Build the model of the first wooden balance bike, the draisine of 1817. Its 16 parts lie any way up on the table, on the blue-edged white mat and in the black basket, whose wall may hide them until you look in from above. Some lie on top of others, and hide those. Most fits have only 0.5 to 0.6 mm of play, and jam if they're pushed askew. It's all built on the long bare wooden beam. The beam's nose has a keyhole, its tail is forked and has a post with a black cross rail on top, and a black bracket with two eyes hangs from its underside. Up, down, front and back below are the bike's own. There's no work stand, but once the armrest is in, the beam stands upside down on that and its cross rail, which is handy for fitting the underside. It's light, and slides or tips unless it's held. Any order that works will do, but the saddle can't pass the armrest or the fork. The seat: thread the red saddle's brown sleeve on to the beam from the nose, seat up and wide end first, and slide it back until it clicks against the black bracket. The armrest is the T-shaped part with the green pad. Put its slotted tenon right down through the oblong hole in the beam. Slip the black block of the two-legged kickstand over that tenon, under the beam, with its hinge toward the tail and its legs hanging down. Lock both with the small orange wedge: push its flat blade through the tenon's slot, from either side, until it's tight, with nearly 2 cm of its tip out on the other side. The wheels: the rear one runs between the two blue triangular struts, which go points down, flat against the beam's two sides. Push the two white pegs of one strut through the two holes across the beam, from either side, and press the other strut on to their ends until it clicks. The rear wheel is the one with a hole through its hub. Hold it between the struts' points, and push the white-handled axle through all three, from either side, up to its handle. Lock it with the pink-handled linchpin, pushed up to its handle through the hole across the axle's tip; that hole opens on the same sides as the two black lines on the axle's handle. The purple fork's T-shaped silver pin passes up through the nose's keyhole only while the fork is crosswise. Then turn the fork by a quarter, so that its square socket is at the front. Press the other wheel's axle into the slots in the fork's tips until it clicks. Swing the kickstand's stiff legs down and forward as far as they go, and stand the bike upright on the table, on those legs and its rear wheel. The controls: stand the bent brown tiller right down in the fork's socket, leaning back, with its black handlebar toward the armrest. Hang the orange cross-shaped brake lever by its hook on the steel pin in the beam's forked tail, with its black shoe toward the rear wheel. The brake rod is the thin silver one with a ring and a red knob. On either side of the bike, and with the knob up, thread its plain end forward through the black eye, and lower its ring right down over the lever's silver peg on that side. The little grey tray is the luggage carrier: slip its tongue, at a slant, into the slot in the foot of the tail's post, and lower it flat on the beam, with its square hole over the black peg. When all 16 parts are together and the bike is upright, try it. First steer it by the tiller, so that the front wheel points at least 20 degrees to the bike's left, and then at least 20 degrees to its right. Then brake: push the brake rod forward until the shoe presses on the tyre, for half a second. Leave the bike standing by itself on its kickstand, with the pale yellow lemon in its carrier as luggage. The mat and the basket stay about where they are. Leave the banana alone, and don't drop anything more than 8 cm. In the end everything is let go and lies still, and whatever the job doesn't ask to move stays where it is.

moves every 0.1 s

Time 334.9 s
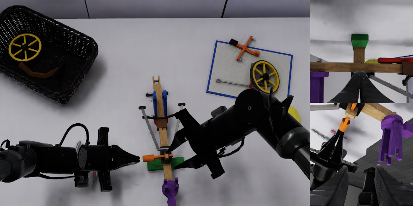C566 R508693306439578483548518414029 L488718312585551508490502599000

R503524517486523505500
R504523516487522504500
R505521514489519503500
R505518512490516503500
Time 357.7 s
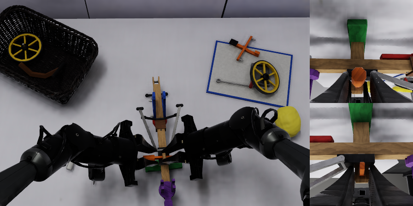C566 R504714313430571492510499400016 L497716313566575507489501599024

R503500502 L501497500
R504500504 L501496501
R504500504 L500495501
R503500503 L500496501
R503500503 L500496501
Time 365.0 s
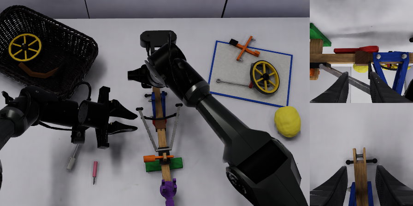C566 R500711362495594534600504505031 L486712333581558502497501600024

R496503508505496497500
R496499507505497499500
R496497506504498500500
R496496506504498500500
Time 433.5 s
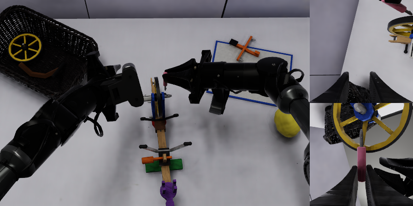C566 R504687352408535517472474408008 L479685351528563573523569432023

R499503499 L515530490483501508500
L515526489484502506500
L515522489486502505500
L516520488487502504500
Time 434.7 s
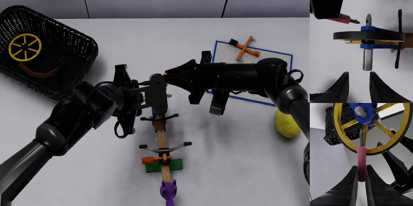C566 R504688352408536517472473408008 L488697343522583551513549414023

L507509493495501502500
L505507495496501502500
L504506496497500501500
L503505497
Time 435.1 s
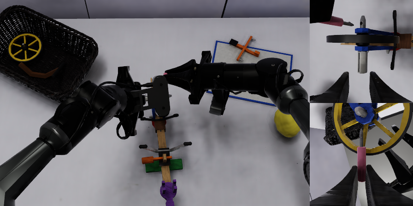C566 R504688352408536517472473408008 L489698342522584549511548413023

L503504497
L503504497
L502504497
L502504498
L501502499
hold
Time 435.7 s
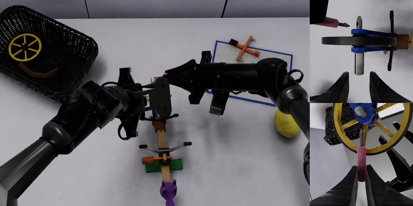C566 R504688352408536517472473408008 L489699342521585547511546412023

hold
hold
R501501500 L501505503
R502502499499499499493 L502509506
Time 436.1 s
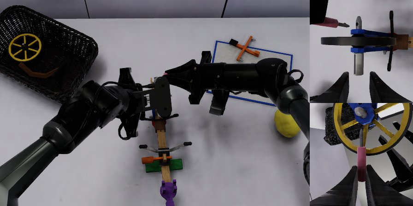C566 R504688352408536517472473408008 L489700342521586547511545412023

R503502499 L502511508
R503503499 L503508509
R502504498500499498493 L503505510
R503505498 L502504510
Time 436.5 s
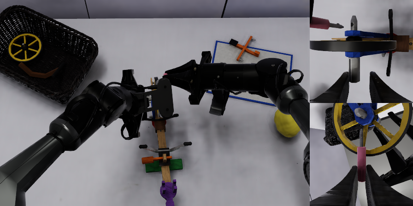C566 R504689351408536517472473408008 L490704343520587546511544411023

R503505498 L501503509
R503504498 L501503509
R503503499 L501504509
R503502499 L501504508
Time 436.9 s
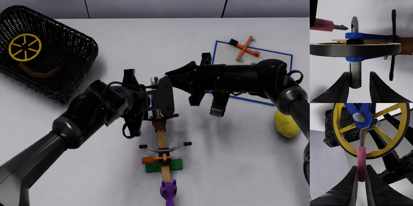C566 R504689351408537517472473408008 L490705344521587546511544411023

R503501500 L501501507502499499477
R502501500 L500499506502499499477
R502501500 L499500504501500499487
R502500500 L499499503502501499487
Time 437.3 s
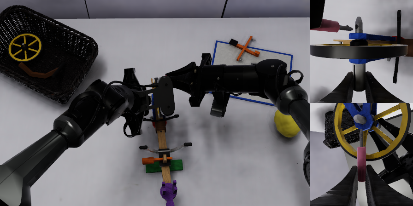C566 R505690351409537516473473408008 L491706345521586546512545411013

L499499503502501500487
L499499503
L499499502
L499499502
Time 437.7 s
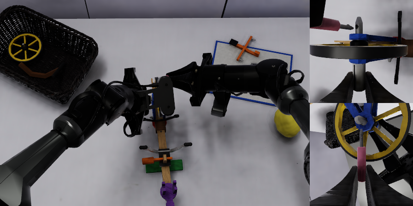C566 R505690351409538516472473408008 L491706345521586547512545412013

hold
hold
R501500500
R502500499
hold
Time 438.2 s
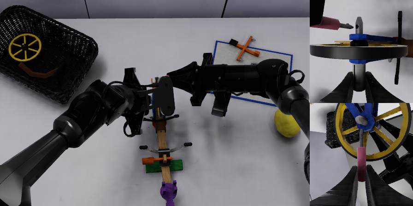C566 R506690351409538517472473408008 L491706345522586547511546412013

hold
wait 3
R500499499
R500500499
R500501499
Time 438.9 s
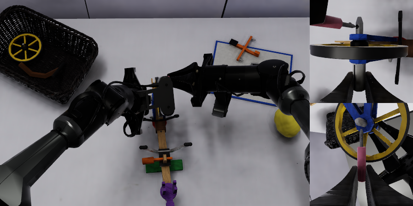C566 R506690351409538516472473408008 L491706345522586547511546412013

R500502499
R500502499
R500502499
R500502500
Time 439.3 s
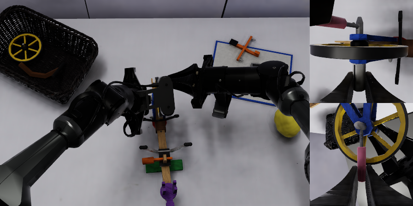C566 R506691350409538516473474407008 L491706345522586547511546412013

R500503500
R500504500
R500505500
R500505499
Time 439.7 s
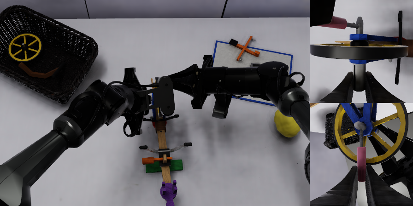C566 R506691350409537516473474407008 L491706345522586547511546412013

R500505499
R500505500
R500505500
R500505500
R500505500
R500504500
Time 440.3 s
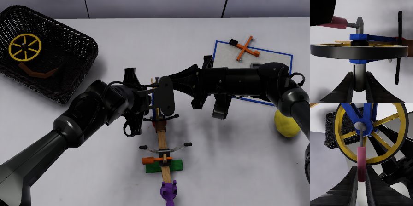C566 R506691350409537517473475407008 L491706345522586547511546412013

R500504500
R500504500
R499503500
R499503500
hold
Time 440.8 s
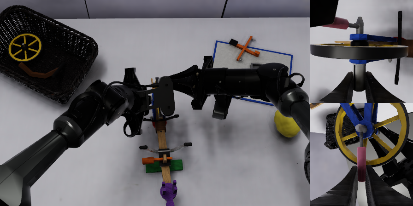C566 R506692350409537516473474407008 L491706345522586547511546412013

hold
hold
hold
hold
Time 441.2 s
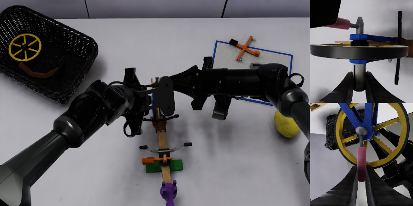C566 R506692350409537516472473408008 L491706345522586547511546412013

hold
R500500500
hold
R501502499
R500503499
R500503499
R500503499
R500503499
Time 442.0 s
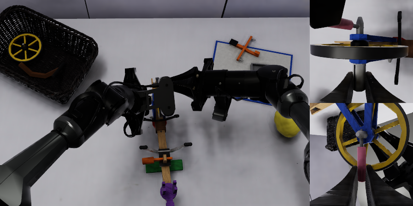C566 R506693350409538517472473408008 L491706345522586547511546412013

R500504498
R500504498
R500504498
R500504499
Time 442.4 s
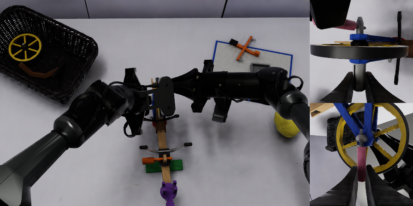C566 R506694349409537517472473408008 L491706345522586547511546412013

R500504499
R500503499
hold
hold
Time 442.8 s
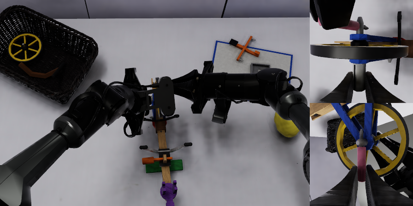C566 R506695349409538517472473408008 L491706345522586547511546412013

hold
R500500500500499500515
R500500500500499500515
R500499500500499500512
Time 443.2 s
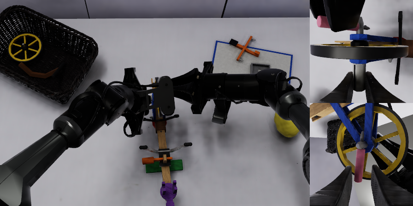C566 R506696349409538516472473408021 L491706345522586547512546412013

R499498499
R499497499
R499497500
R500497500
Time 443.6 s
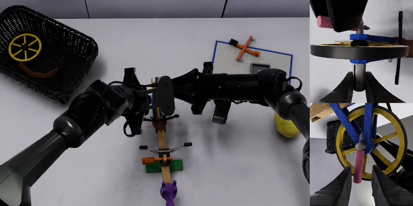C566 R506696349409538516473473408022 L491706345522586547512546412013

R500497501
R500498501
hold
hold
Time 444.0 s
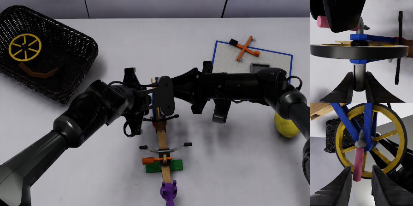C566 R506695349409538516473473407022 L491706345522586547511546412013

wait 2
R508496499
R515494498
R519492497
R516493498
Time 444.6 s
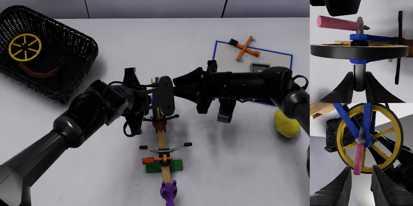C566 R509694348409538515474474407022 L491706345522586547511546412013

R515494498 L500500500500500500514
R513496498 L500500500500500500513
R514496497 L500500500500500500511
R513496497
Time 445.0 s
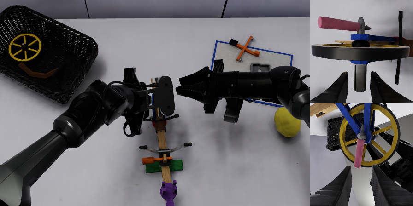C566 R512693348409538515474474407022 L491706345521586547511546412025

R512496497
R512496498
R512496498
R509497498
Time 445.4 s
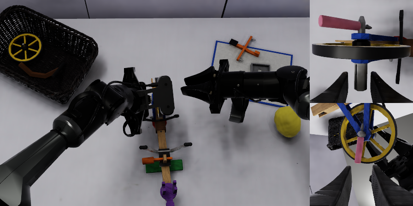C566 R515692347409538515474474407022 L491706346521586547512546412025

R506498498
R504498498
R504499499
R504499499
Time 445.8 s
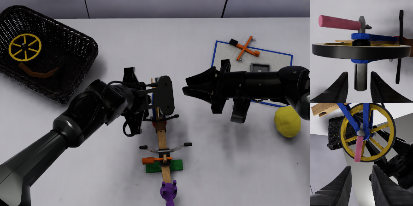C566 R516691347409538515474473407022 L491706346521586547512546412025

R503499499
hold
hold
hold
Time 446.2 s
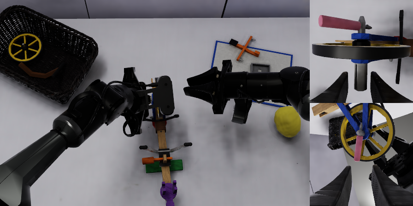C566 R516691347409538515473473407022 L491706346521586547512546412025

hold
L498492494
L497483488
L488478490499495498500
L479480492496489497500
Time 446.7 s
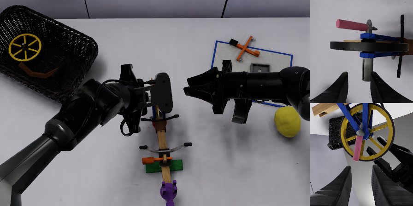C566 R516691347409538515473473407022 L490698345523584550514548413025

L473490500494483496500
L469499508493479495500
L469503513494477493500
L469504515495477493500
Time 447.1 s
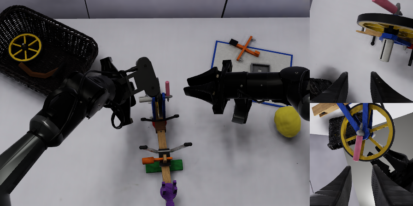C566 R516691347409538515473473407022 L481696348518584551536542417025

L469505515495477493491
L469505516495477493491
L468507515495476493495
L467508514495476493500
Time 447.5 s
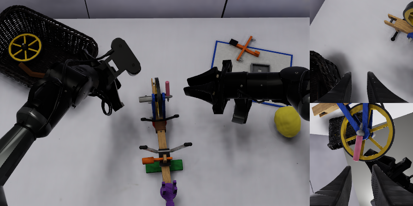C566 R516691347409538515473473407022 L471695355512584553560537429017

L466509513495476493500
L466508512495477492500
L466508511495477492500
L466508510495477492500
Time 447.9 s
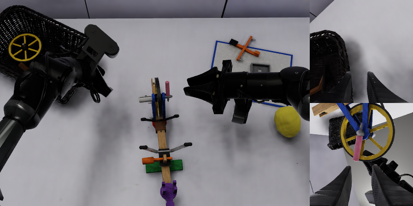C566 R516691347409538515473473407022 L461694360506584554579529445017

L466509510496476492500
L465509509496476492500
L464509508497476492500
L464508508497477492500
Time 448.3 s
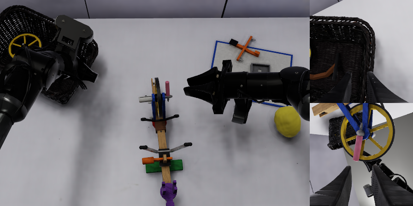C566 R516691347409538515473473407022 L450695365500584554592521468017

L464508507497477492500
L463508507497477492500
L463508505497477492500
L463508504498477492500
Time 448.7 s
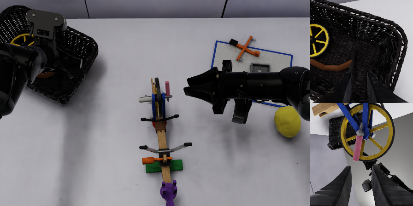C566 R516691347409538515473473407022 L437694369494584553599511495017

L474508501498484495500
L477508500498486495500
L479508500498487496500
L480508500498487496500
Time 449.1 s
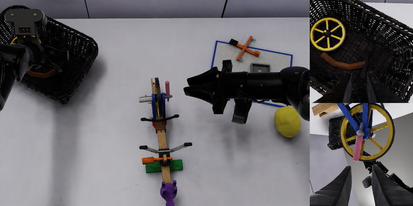C566 R516691347409538515473473407022 L431694370490584553599506508017

L484508500498489496500
L485508499497491497500
L487508498497493497500
L489508498497493498500
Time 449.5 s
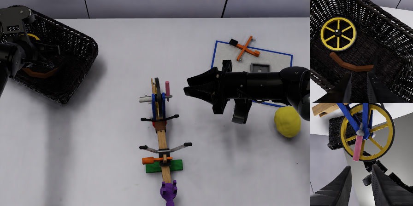C566 R516691347409538515473473407022 L426694371488584553598503518017

L490509498497493498500
L491509498497493497500
L490509497497494498500
L492508497497495498500
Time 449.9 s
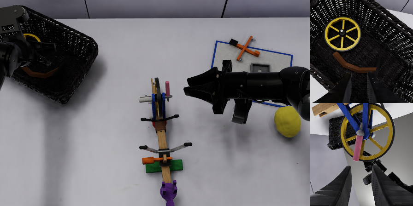C566 R516691347409538515473473407022 L424694371487584552597501523017

L495508497497497499500
L498508497497498499500
L499509496497499499500
L499509496497499500500
L500509497497499500500
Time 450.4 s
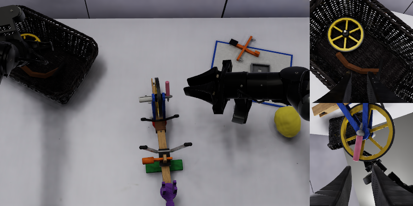C566 R516691347409538515473473407022 L422694371486584552597500525017

L500509497497499499500
L500507497
L500504498
L500501498
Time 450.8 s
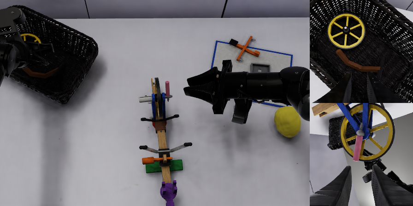C566 R516691347409538515473473407022 L422696371486585550597501526017

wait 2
R494494497505495497500 L499506508
R489487493510490495500 L499511517500502500500
R485481490515486494500 L498518527500504500500
R482478488517484494500 L497520534501505500500
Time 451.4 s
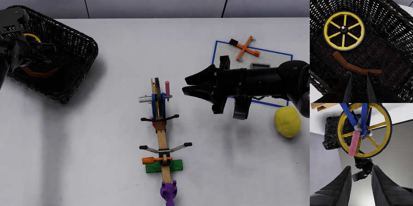C566 R515688346410541512480483404022 L422702375487587548597501524017

R485483490513488495500 L498513529503504499500
R487485491513489495500 L497514530504504499500
R488485491513489495500 L496516533504504499500
R488484491513489495500 L496518535504504500500
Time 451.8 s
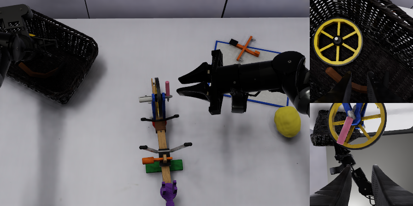C566 R511684343411546507490496401022 L421710383490587548598501520017

R488481490515487494500 L496523534503504500500
R487480489517486494500 L496525533503503500500
R489484491514489495500 L497516525504502500500
R489483491515488495500 L498513521504501500500
